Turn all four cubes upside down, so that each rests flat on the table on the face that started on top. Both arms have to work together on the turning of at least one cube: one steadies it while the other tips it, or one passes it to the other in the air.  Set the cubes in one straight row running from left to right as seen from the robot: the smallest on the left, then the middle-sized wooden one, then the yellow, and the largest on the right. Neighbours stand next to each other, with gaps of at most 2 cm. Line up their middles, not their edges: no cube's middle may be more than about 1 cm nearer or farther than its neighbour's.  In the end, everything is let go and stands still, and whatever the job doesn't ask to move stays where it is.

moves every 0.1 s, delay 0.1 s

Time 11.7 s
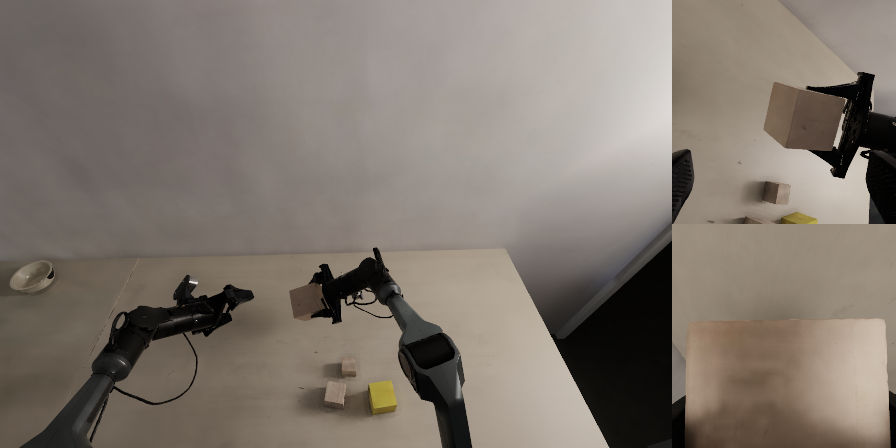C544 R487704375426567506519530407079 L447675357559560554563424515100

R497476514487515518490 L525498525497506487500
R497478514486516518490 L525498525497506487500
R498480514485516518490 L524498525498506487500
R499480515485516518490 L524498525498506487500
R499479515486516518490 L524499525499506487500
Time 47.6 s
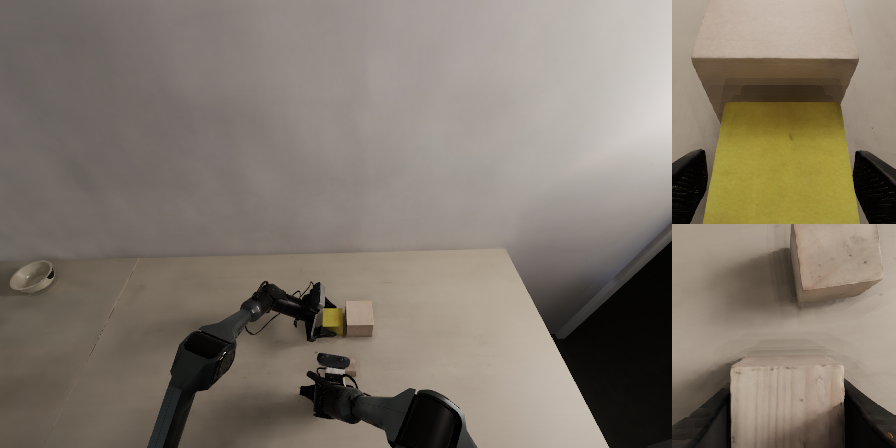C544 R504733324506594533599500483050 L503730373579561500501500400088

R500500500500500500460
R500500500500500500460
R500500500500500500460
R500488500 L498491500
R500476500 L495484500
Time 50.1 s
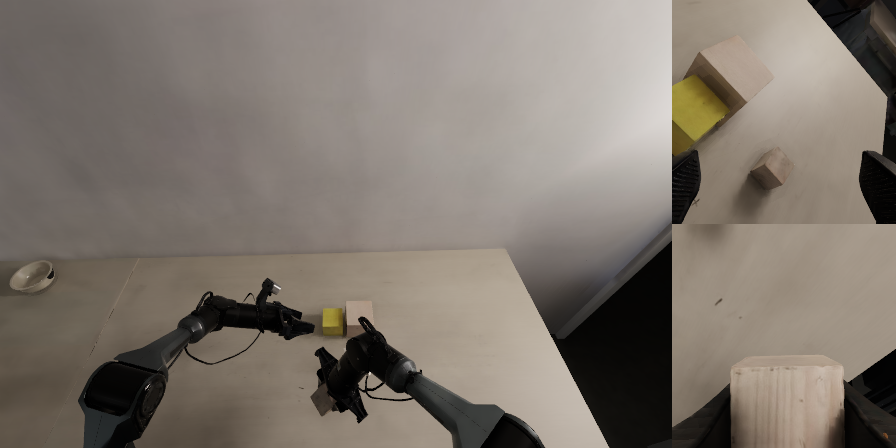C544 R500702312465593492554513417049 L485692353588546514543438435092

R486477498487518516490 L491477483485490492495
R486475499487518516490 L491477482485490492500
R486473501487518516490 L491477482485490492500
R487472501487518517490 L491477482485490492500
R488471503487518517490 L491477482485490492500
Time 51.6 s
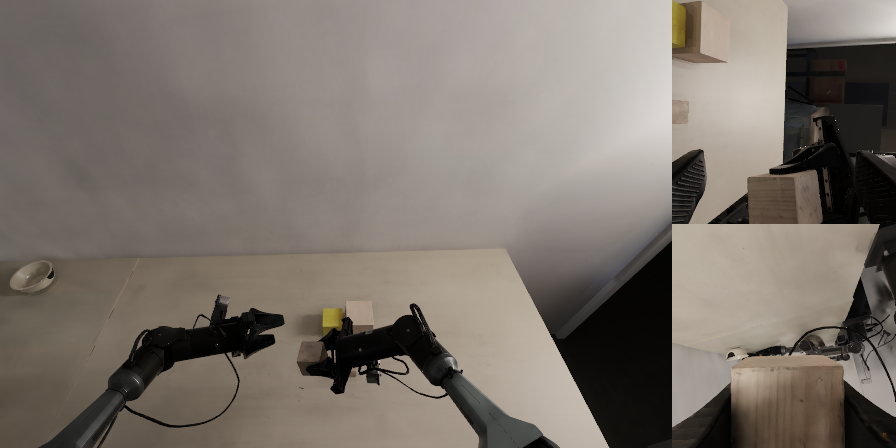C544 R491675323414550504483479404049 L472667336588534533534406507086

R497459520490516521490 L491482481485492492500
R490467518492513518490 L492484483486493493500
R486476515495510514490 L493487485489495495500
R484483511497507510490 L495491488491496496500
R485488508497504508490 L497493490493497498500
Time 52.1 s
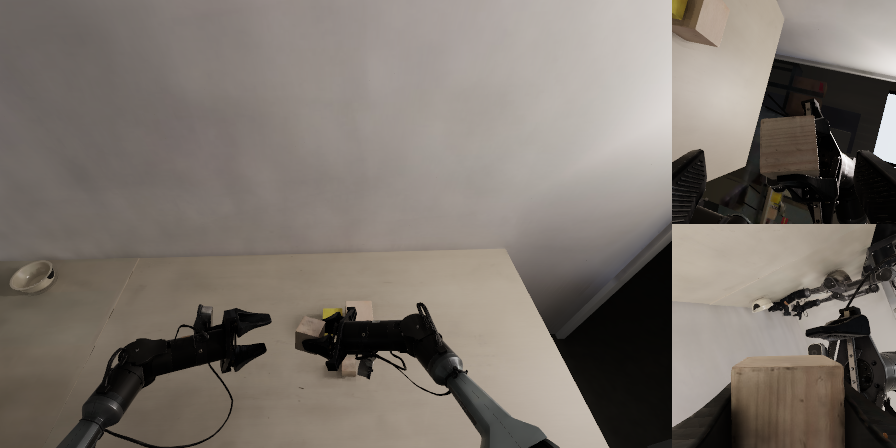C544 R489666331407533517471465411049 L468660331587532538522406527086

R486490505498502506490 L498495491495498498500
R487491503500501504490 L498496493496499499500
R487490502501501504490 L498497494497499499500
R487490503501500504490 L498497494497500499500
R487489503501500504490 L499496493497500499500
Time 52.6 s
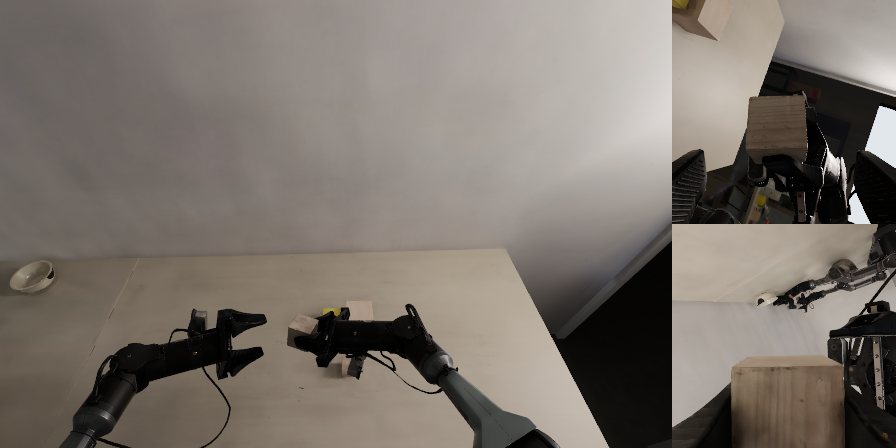C544 R485667332407531519469461413049 L466658329586532540518408534086

R489489502501500504490 L499497493
R491488501502500504490 L500498495
R494488501502500504490 L500499496
R495487501502500503490 L500499497
R495488501501500503490 L501499497
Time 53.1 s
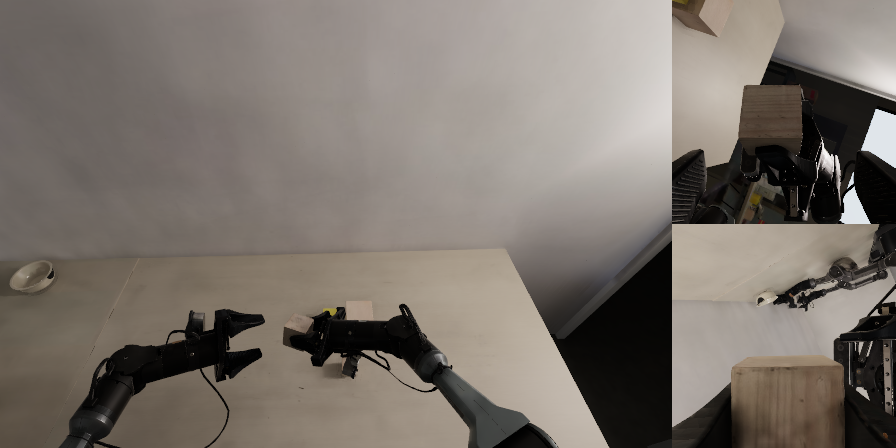C544 R483667333407531520469461413049 L466657328586532540516409537086

R495488500501500503490 L501499497
R496488500501499503490 L501499497
R497490500500499503490 L500499498
R498493500
R499496498
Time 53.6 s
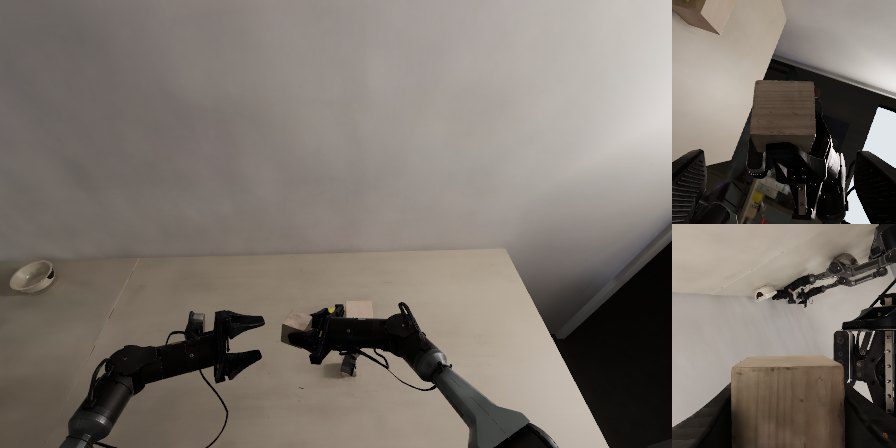C544 R482665334406529520469462413049 L466658327586532539517409537086

R499498498
hold
hold
hold
hold
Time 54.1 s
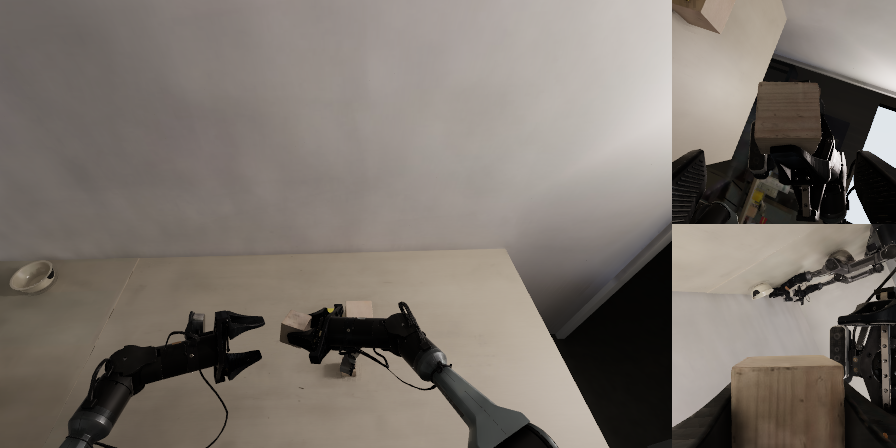C544 R482664333406528519471461413049 L466658327586532539517409537086

hold
L507500504500499500500
L515500508
L525504514500499499500
L531507520
L531509520
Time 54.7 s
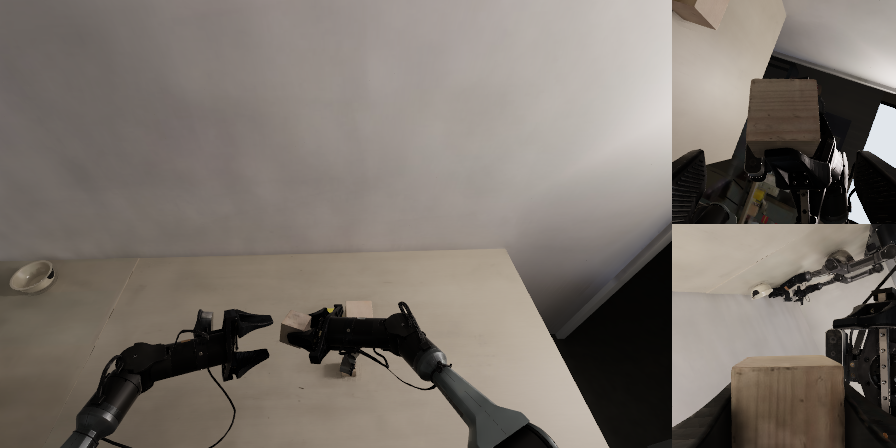C544 R482664333406528519471461413049 L471658329587532538518409536086

L529510519
L522508514
L517506511
L511504508
L508504506
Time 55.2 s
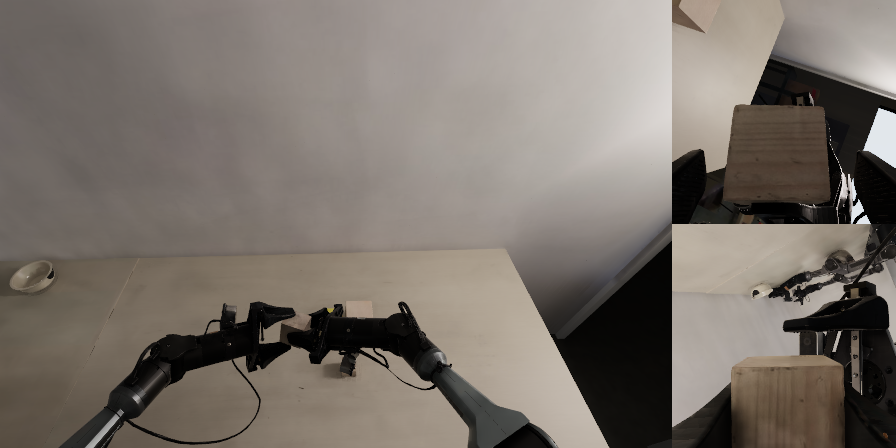C544 R482664333406528519471461413049 L481661334587532539517409537086

L506503505
L505503505
L504503504501499500460
L503502503501499500460
L503503503500499500460
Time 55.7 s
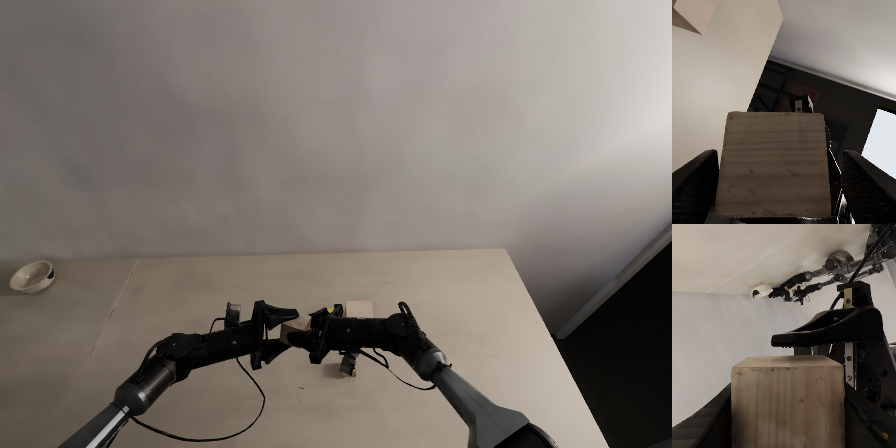C544 R482664333406528519471461413049 L482661335586531540517408536062

R500502499 L503502502500499500460
R500503499 L503502502500500500460
R500503498 L502502501500500500460
R500503498 L502502501499500500460
R499502498500500500534 L501502501
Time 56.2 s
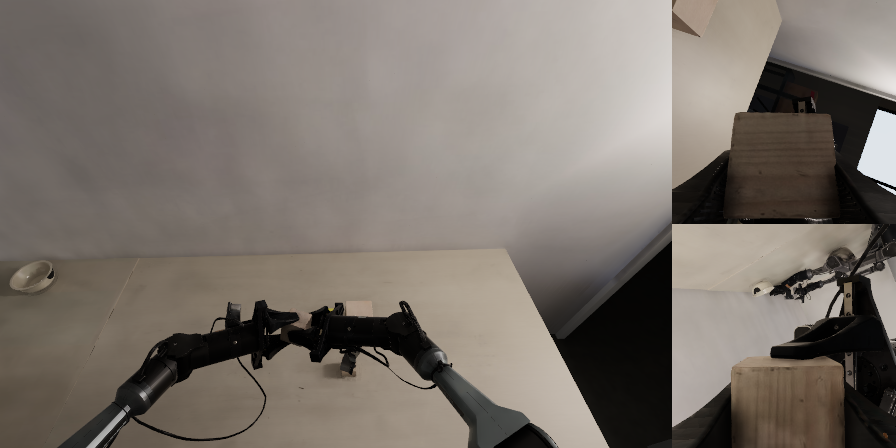C544 R482663334406527520470461413049 L483662335586531540516408536050

R499502498500500500534
R499501498500500500528
R501501501500501500508 L499498500
R502500502 L499497500
R502499502 L499497500
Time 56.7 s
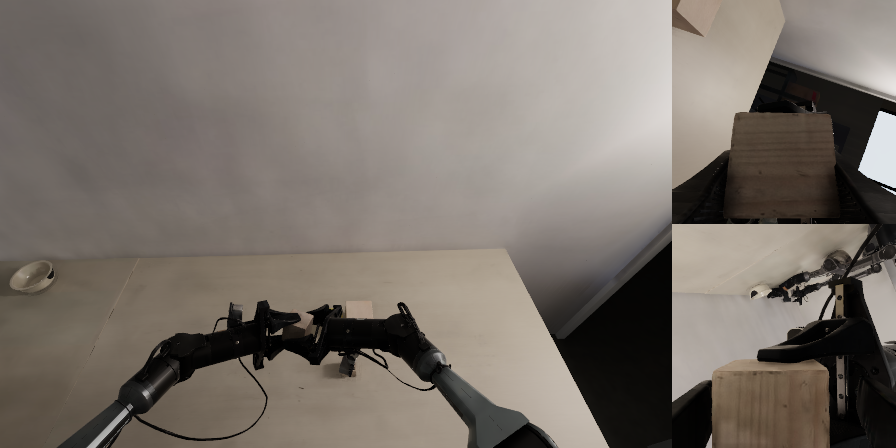C544 R481664333406528519471461413081 L483663336586532540517409537050

R502499503 L499498500
R509497500
R516495499
R525497495503498497500
R531500490504495494500
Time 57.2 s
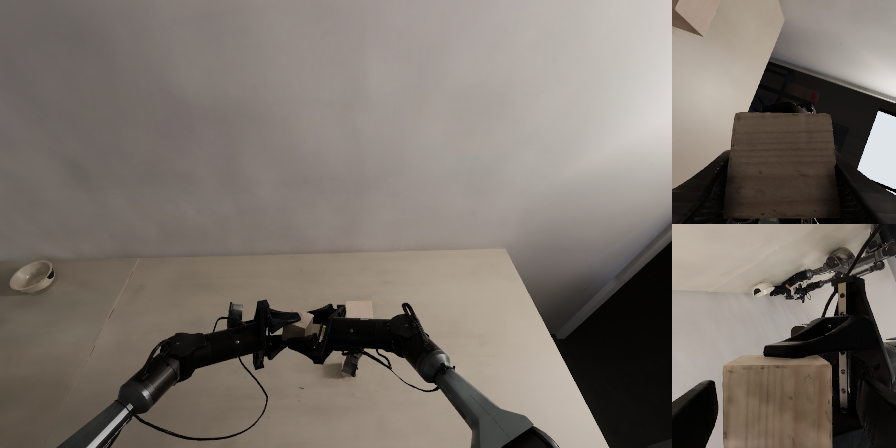C544 R484663333406527520470461413081 L483662336586532540516409537050

R527512487506491488500
R520523486508489484500
R514530488509487482500
R513531490511486481500
R512531492511485481500 L500503502504502502490
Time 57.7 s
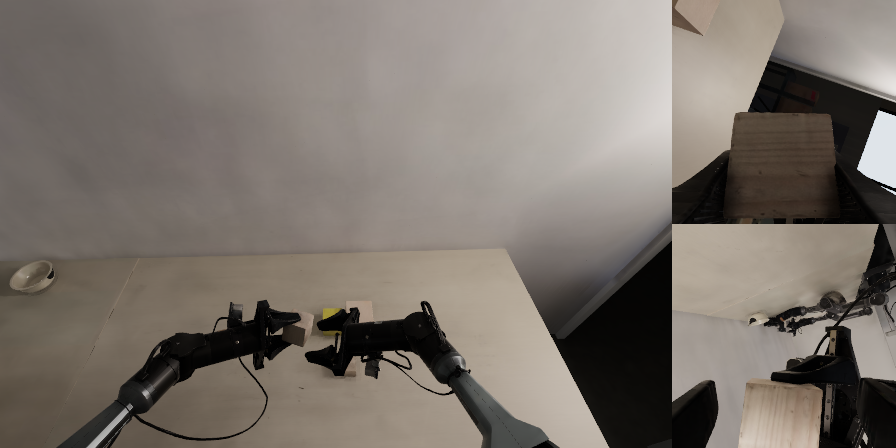C544 R493670328410541512476474407081 L483662336586532539517409537050

R512531495512485481500 L500508505507505503490
R511530496512485482500 L501514509511509505490
R510530496512485482500 L502520513513511506490
R510528496512485482500 L502522515515512507490
R510528497513484482500 L502522515516513507490
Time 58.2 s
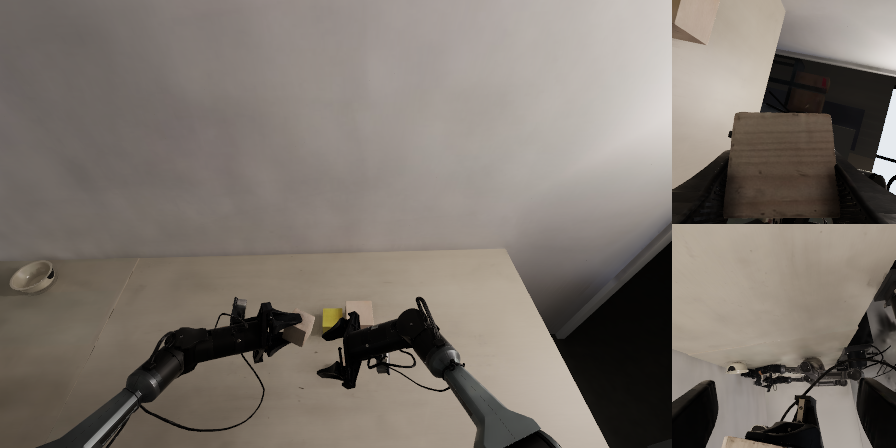C544 R497682326421561503490492401081 L483667338588532534525406523050

R511526499513484482500 L502522515517513507490
R512526501514484482500 L503522514517514507490
R512524503514485483500 L503523514517514507490
R513524504514485483500 L502524514517514508490
R513522506515485484500 L502525514517514508490
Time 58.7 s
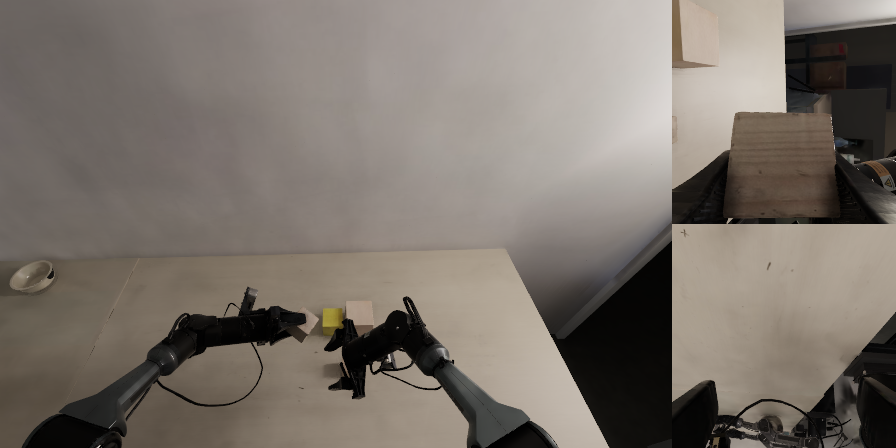C544 R502692323437578497512506401081 L484675344591534525536407495050

R513522506515484484500 L501525513517514508490
R512520507515484484496 L501525513517514508490
R512520508515484484500 L501525513516514508490
R512519509515484484495 L502525513516514508490
R512518510515483484500 L502525513516514508490
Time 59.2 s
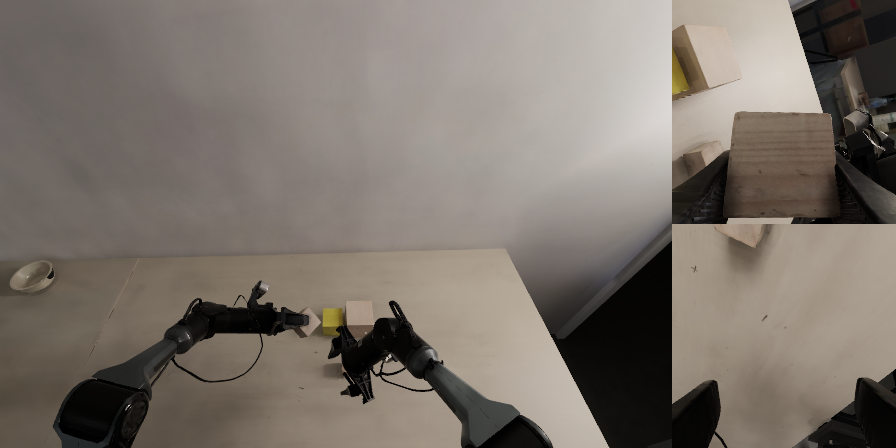C544 R506700323455589500536518408078 L485684350591539516542416466050

R512518510515483484500 L501525513516514508490
R512517510515483484500 L501525513516514508490
R511517510515483485500 L501525513516514508490
R511516510515482485500 L501526513516514508490
R510516510514482485500 L501526513516514508490
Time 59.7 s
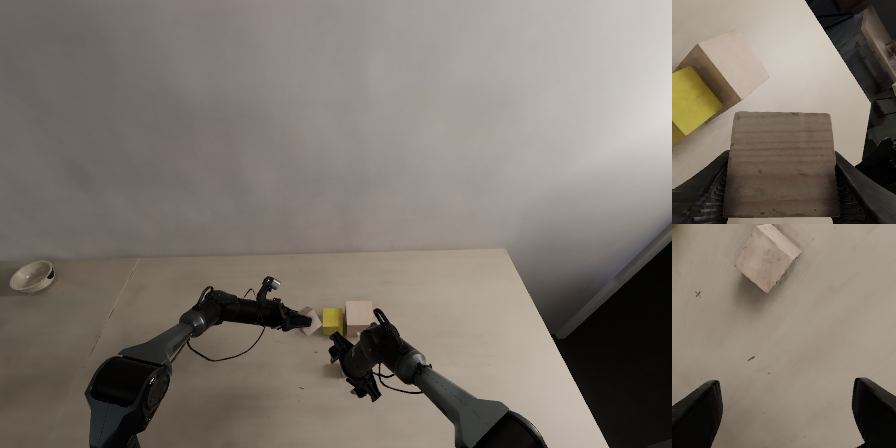C544 R510706325472596508559524423076 L485694356588546508541432439050

R509515510514482485500 L501526512516514508490
R508514511515482485500 L501525512516514508490
R507513511515481486500 L502525512516515507490
R505512512514481486500 L502526512516515508490
R504511512514482486500 L502526512516514508490
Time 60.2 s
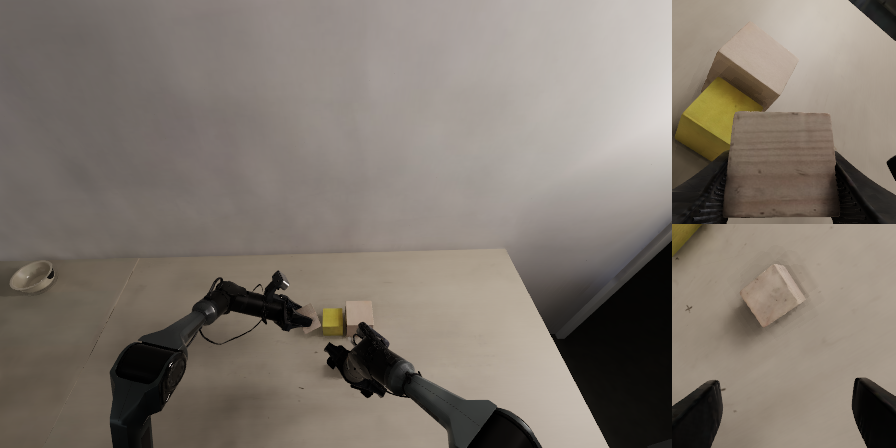C544 R513711328487597520580522444076 L485703362584554504533454418050

R503510512514481487500 L503526512516514508490
R502510512514481487500 L504526512516514508490
R501510511514481487500 L504527513516514508490
R499509510513483488500 L503526512515513508490
R499506509510487492500 L503520508511509506490
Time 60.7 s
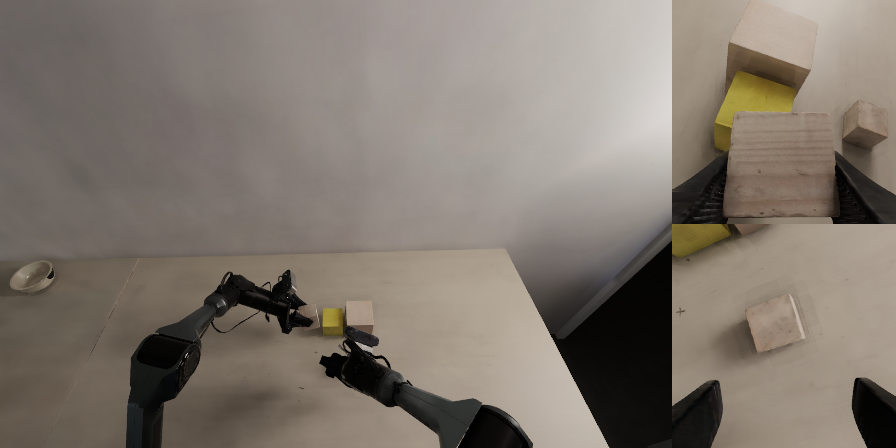C544 R514715330498594534594513469076 L485712368579562500518477404050

R498504508509489493500 L503517507509507505490
R497504507508489494500 L503515507508506505490
R497504506507490494500 L503515507508506504490
R497504506506491494500 L503514506507505504490
R497502505505493496500 L503511503504504503490
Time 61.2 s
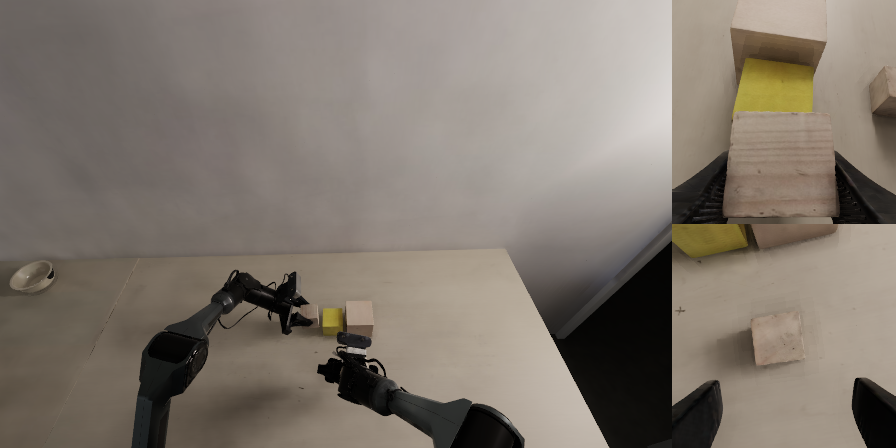C544 R514717332501590543598506484076 L485717371575567500508491401050

R498502504505493496500 L504510503504503503490
R497503504505493496500 L504511504505503503490
R497503504505492496500 L504512504505504503490
R497503504505493496500 L503511504505504502490
R497502504503495497500 L503509502503502502490
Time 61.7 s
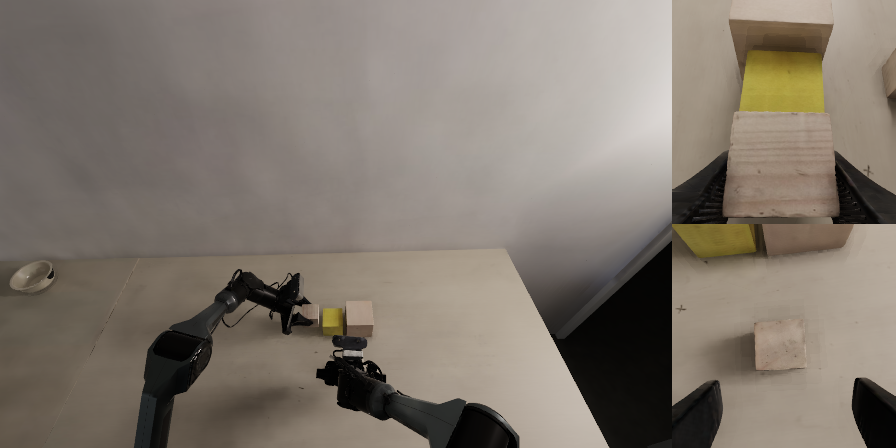C544 R514718333502588547600502492076 L485720373572569501503498400050

R498501503502497499500 L503507501
R498501503 L503505500
R498500503 L503505500
R498500503 L503504500
R499501502 L503504500
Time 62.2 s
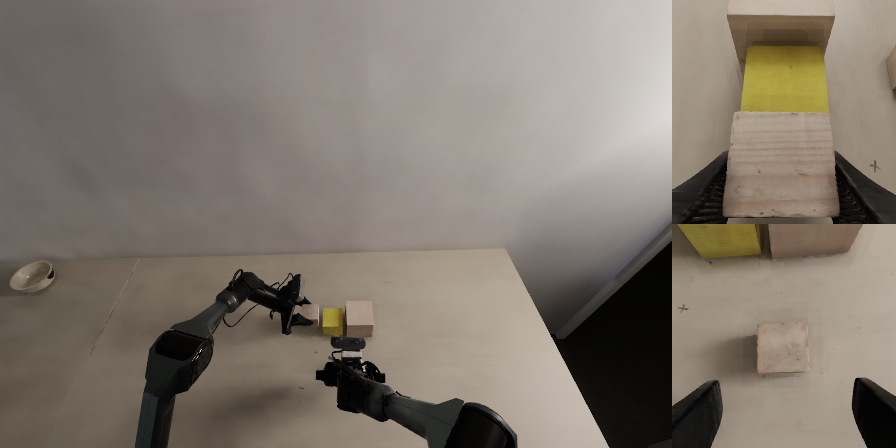C544 R513718333502587549600501494076 L485721373572570501501500400050

L502504499
L501503500
L500502500
hold
hold
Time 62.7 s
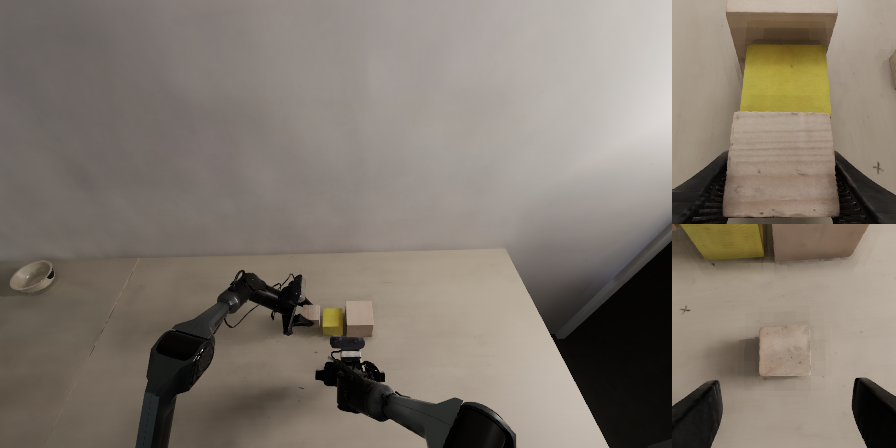C544 R513718334502587550600501495076 L486722373571570501502500400050

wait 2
R500506503 L500504499
R499512506 L499507499
R499520510 L498513499
R500524514500500499500 L498516498
R501518512 L498513499
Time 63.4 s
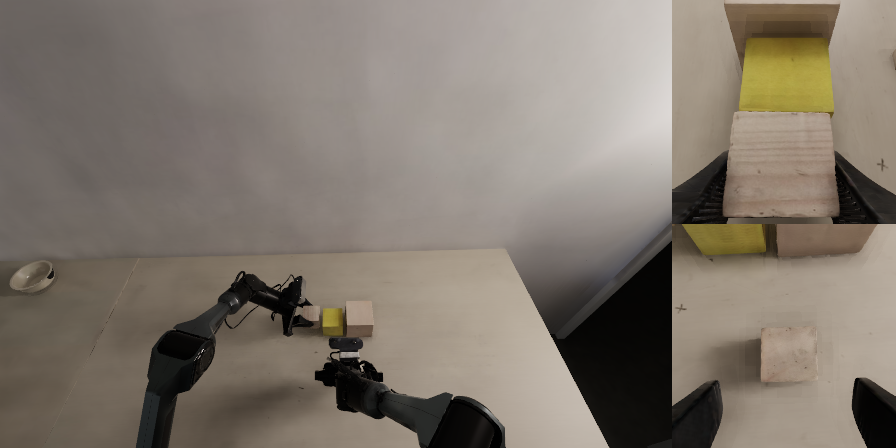C544 R512723336502587549600500496076 L486724373571570502501501400050

R501516511 L498511499
R500513511 L498509500
R500512511 L499509499
R500510511 L498509499
R499506509 L498507499
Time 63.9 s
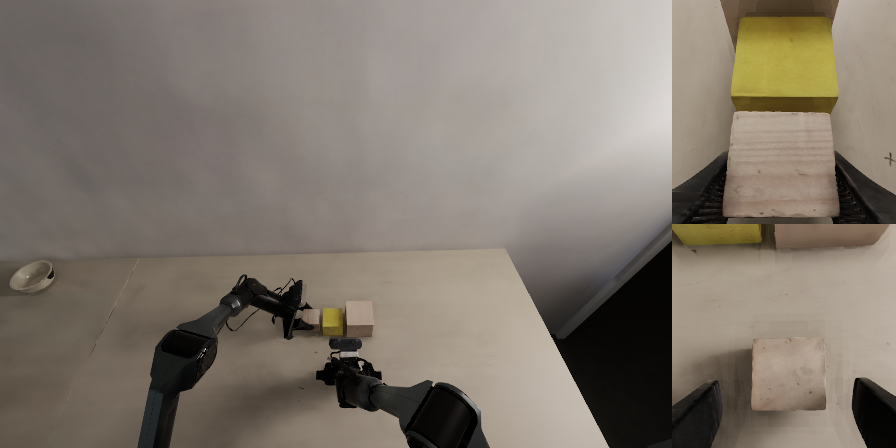C544 R513731339502587549600499497076 L486728373571570501501501400050

R498504509 L499506499
R498503509 L499506500
R498503509 L499506500
R498503510 L499506499
R498503509 L499505499
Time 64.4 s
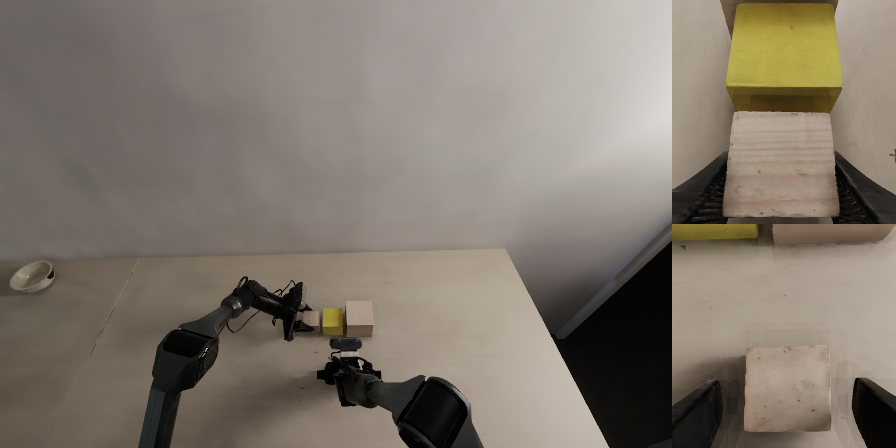C544 R513735340502588548600499497076 L486730373571570501501501400050

R498500508 L499503499
R498498507 L499502499
R498496506 L499502499
R498496506 L499502499
R499496505 L499502499
R499496505 L498501499
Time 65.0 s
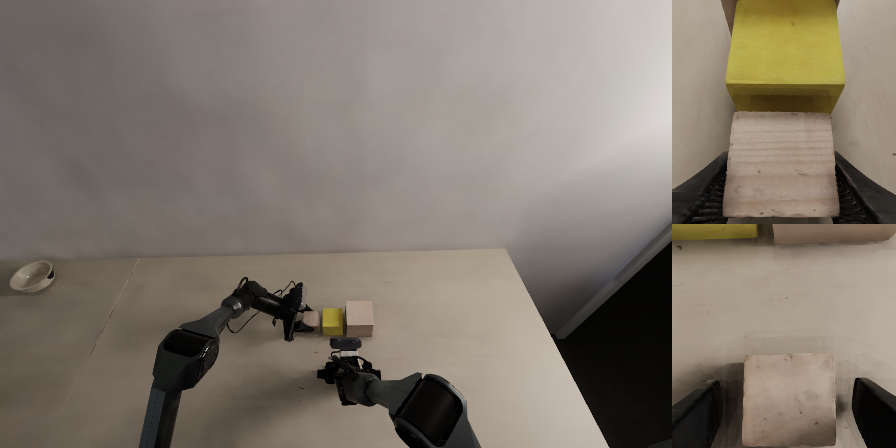C544 R513736341502587548600499497076 L486731373571570502501501400050

R499497504 L498501499
R499498503 L499501499
R499499502
R500499501
hold
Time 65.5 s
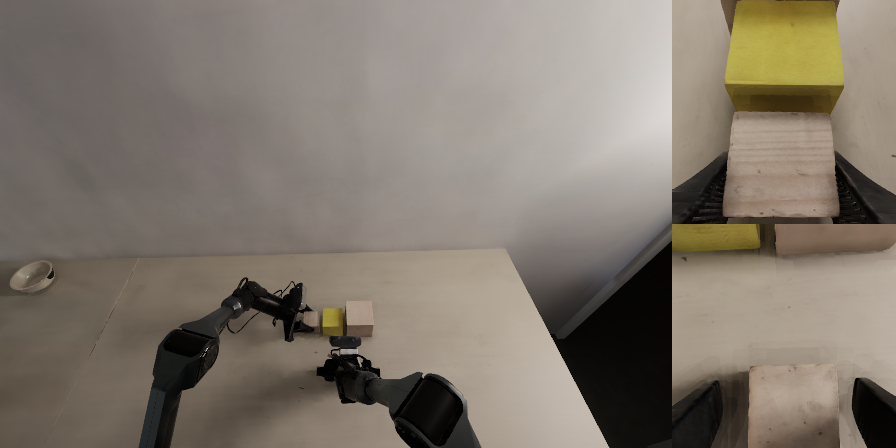C544 R512735342502587549600500496076 L486731373571570501501501400050

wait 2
R501500500500500500460 L500501499499501500533
R501500500500500500460 L500501499499501500533
R500500499500500500460 L500501499499500500526
R500500499500499500460 L500499500500500500507
R500500499500499500462 L500498501
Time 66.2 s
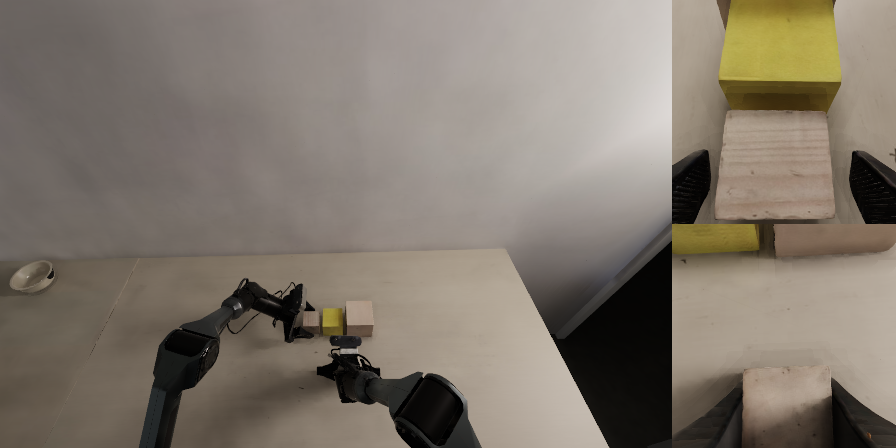C544 R513735343502587549600500496040 L486732372571570500501500400081

R500500499500499500462
R500500499500500500462 L500498501
R500490499 L498491501
R500479499 L496484501
R502467499498504503490 L493471500500499499500
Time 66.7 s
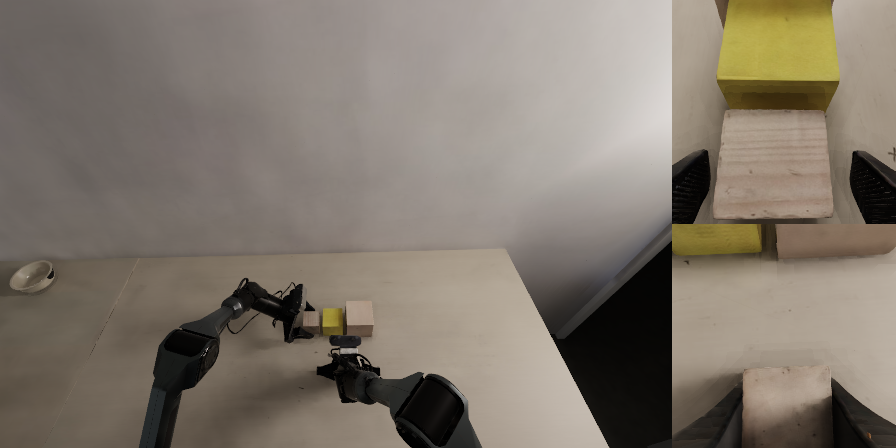C544 R512734343501587549600500497040 L486731372571570500500499400082

R503459501496509505490 L491462500499498498500
R502463500492513509490 L491459494494494497500
R500469497488515511490 L491461489490490496500
R495475494486514514490 L493467485487488495500
R491477492486513516490 L495472484487487495500
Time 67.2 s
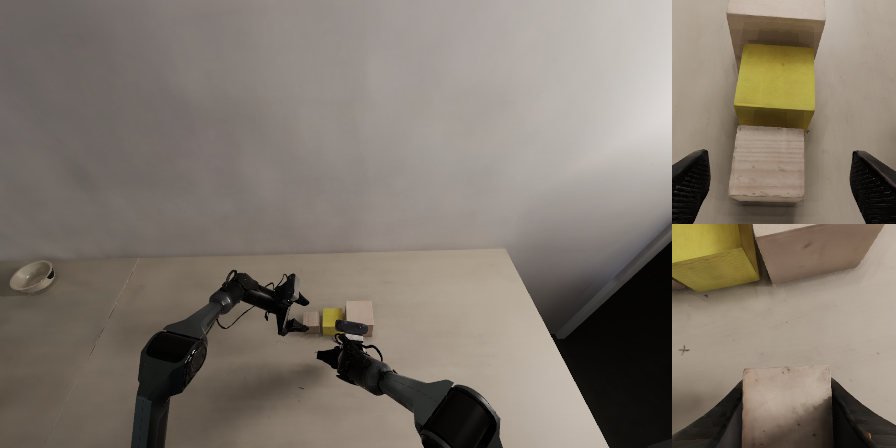C544 R513720343498591542598510482040 L482717370573568501506494400082

R487477492486512517490 L497475484486487494500
R485476493487511517490 L497476484486487493500
R486477494487512517490 L498477485486486493500
R488478494487513517490 L498477485486486493500
R489479495487514517490 L498478486486487493500
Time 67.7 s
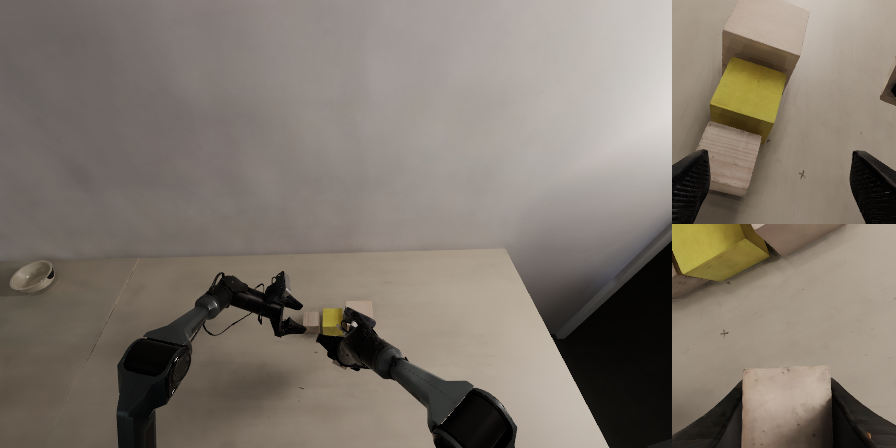C544 R509713340484595526589525461040 L481708364577563501522475406082

R489478495487513517490 L498478486486487493500
R489477495487513517490 L498478486486487493500
R489477495487513517490 L498478485486487493500
R489477495487514517490 L498478486486487493500
R488477495487514517490 L498478486486487493500
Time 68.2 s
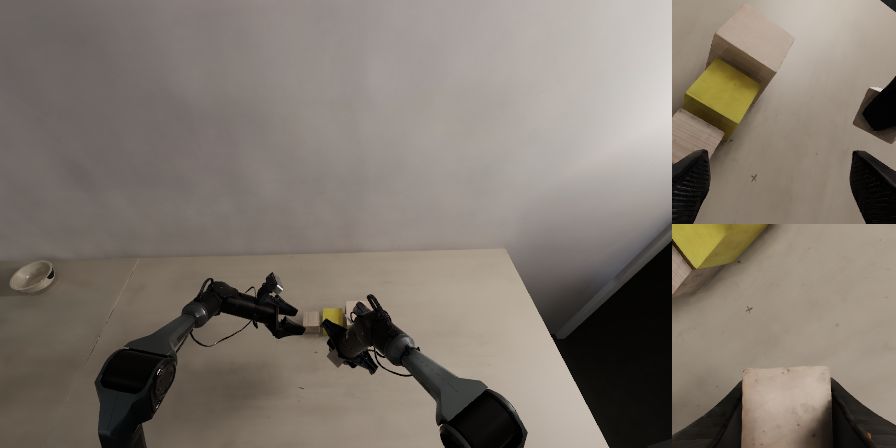C544 R506706339468594514572534439040 L480700357581558503535456417082

R488476495487514517490 L498478486486487493500
R488475495486514518490 L498478486486487493500
R488475495486514518490 L498478486486488493494
R488475496486515518490 L498478486486488492494
R488475496487515518490 L498478485486488492495
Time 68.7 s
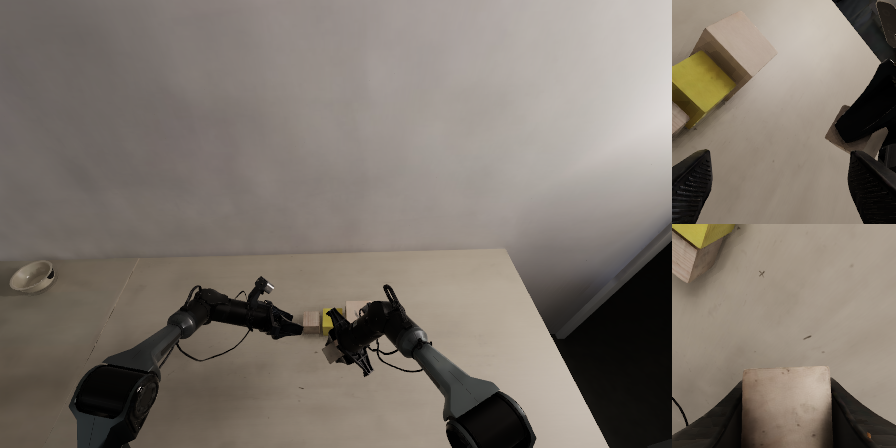C544 R503699337450587506550534420040 L479692351585553507544439434078

R488474496487515518490 L498478485486488492500
R489475495486514517490 L498478486486488492500
R489477493485514517490 L498478486485488492500
R490478493485514517490 L498478486485488492500
R489478493485515518490 L498479486485488492500
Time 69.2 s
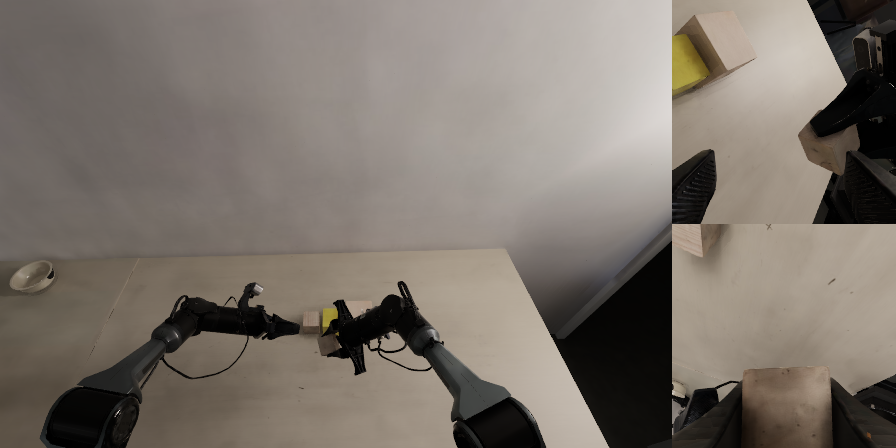C544 R499690337434575505525528407039 L478683345588547511546424455075

R489477493485515518490 L497479486486489492500
R489477494485515518490 L497479486486489492500
R490476495485515518490 L497479486486489492500
R490476495485515518490 L498479485485489492500
R491476496486515518490 L498479486485489492500
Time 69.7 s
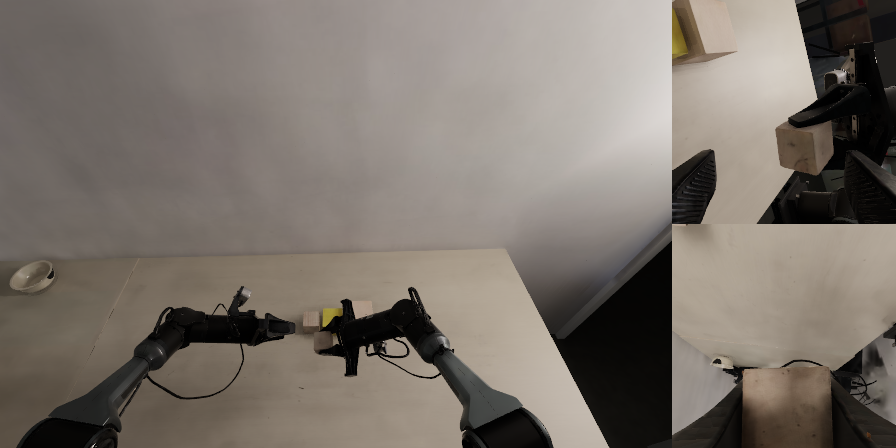C544 R496683334420560507500512401039 L477675339590541516544413478075

R491476497486515518490 L497479486485488492500
R491476499486516518490 L497479487485488492500
R491476499486516518490 L496479487485488492500
R491476499486516517490 L496481489486489493500
R491476499486515517490 L497482490487489493500
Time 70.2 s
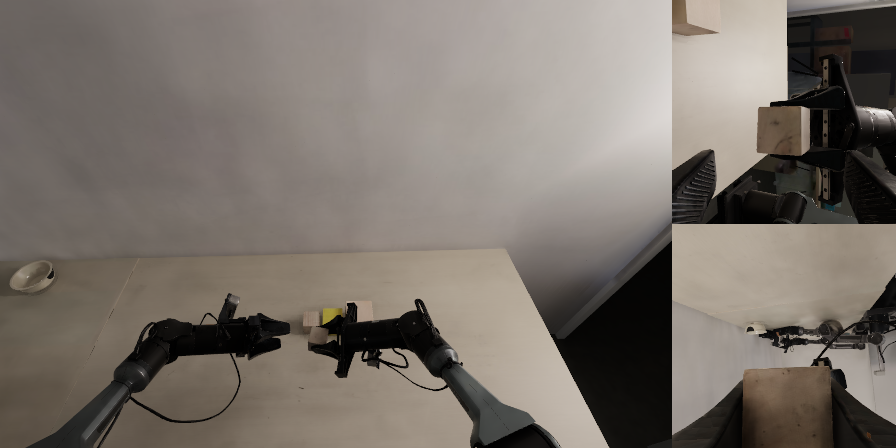C544 R493675333411543516479492403039 L476667332591536521537407502075

R492478498488513516490 L497485493489490494500
R493481498489511514490 L497487494490491495500
R494486499493507510490 L498492498494494496500
R496491499496504506490 L498496501497496498500
R497494499498502504490 L499499502499497499500
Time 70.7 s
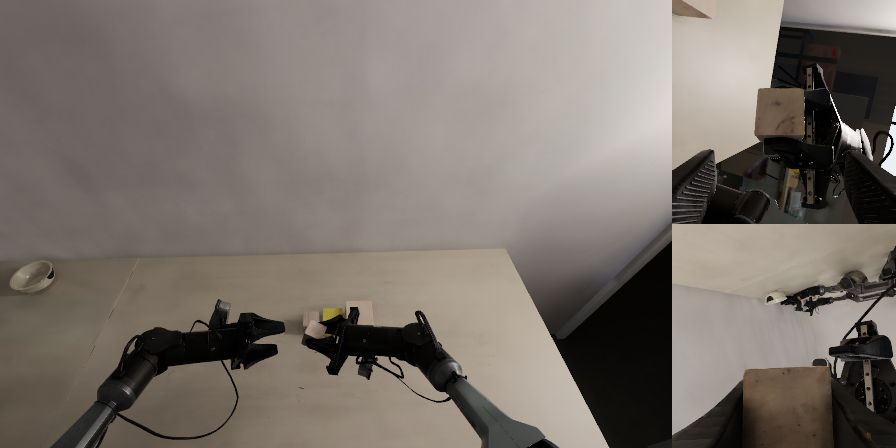C544 R491670333408532525467476409039 L475661329591534525530406518075

R498495499498501503490 L499499503
R498495499 L499499503
R498495499 L499499503
R498495499 L499499502
R498497499
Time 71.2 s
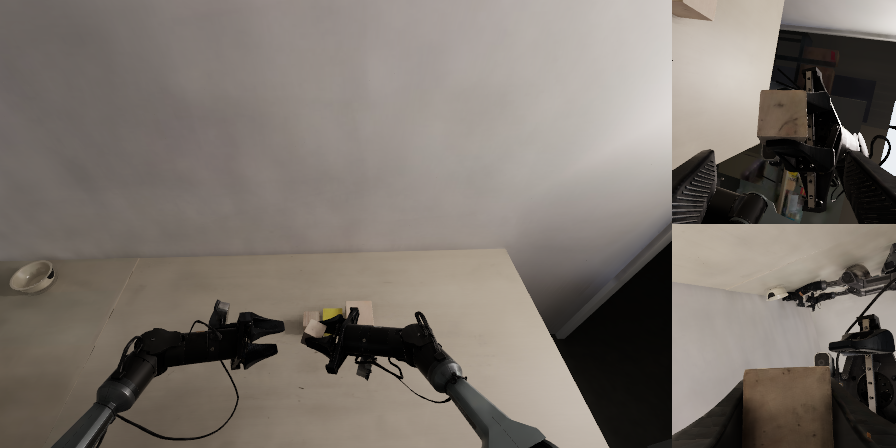C544 R490669333408530525466474409039 L475661329591533526529406519075

R499498499
hold
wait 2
L508502502
L516503504
L527506507
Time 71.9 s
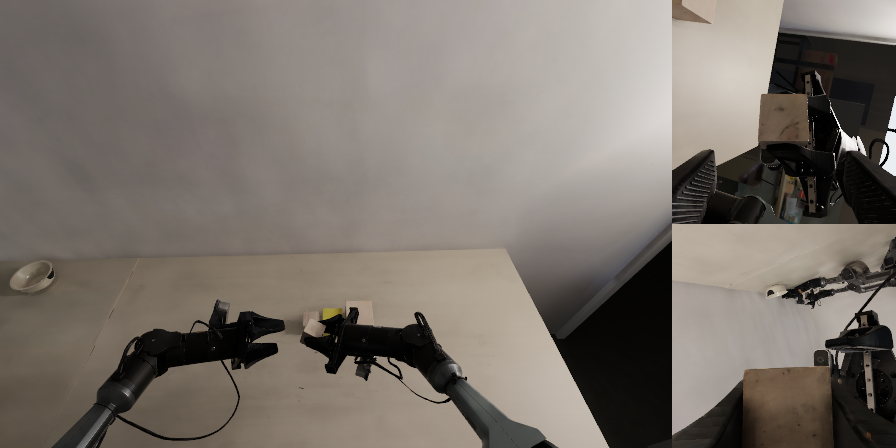C544 R490668333408530525466473410040 L476661329590533527529406519075

L534509510
L535509512
L532507512
L525505510
L519503508
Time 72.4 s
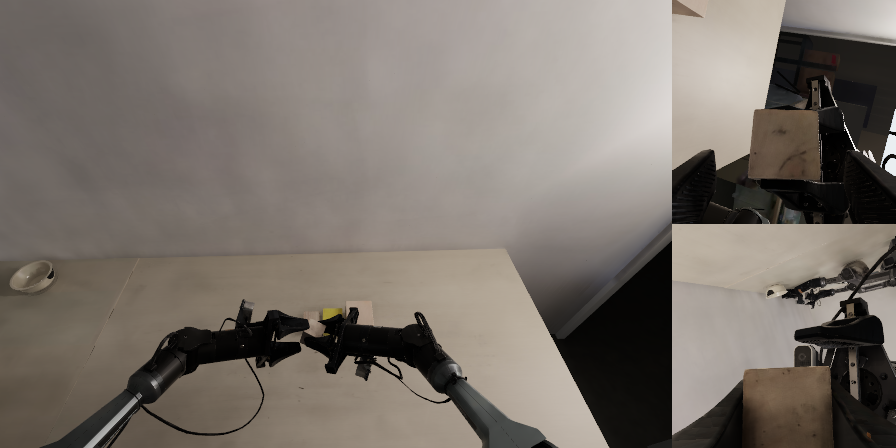C544 R490668333408529525467473410040 L488665332590534527529407521075

L513501505
L510500504
L508499503
L507499503
L505499502502502500460
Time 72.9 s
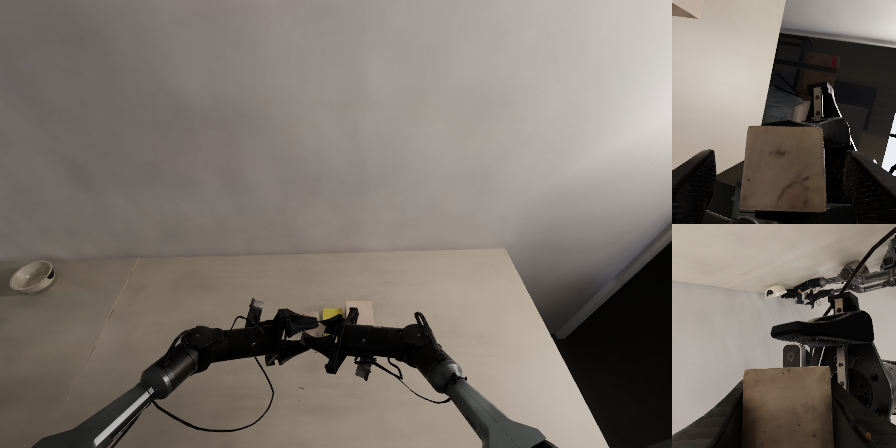C544 R490668333408529525467473410040 L492667334590534527529407521075

L504499502502502500460
L504498501502501500460
L504498501502501500460
L503499501502501500461
L503499500502501500461
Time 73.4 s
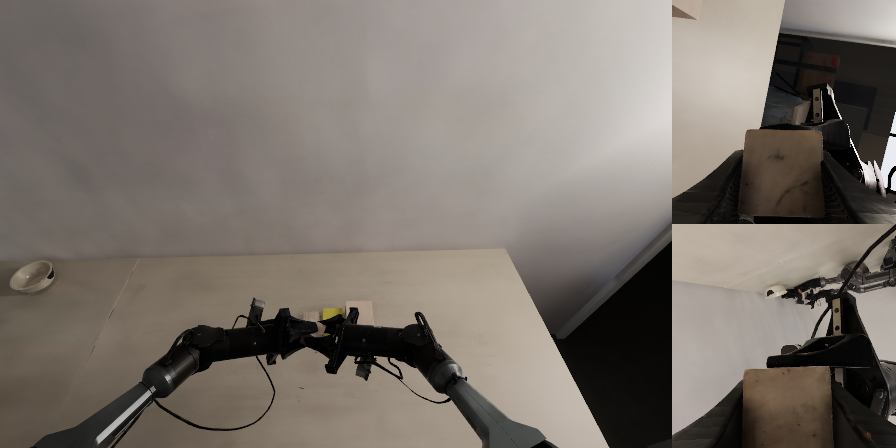C544 R490668333408529525467473410040 L492667334590534527529406520039

L502499500501501500461
R499500499500500500534 L502499499
R499500499499500500534 L502499499
R499500499500500500528
R500500501500500500508
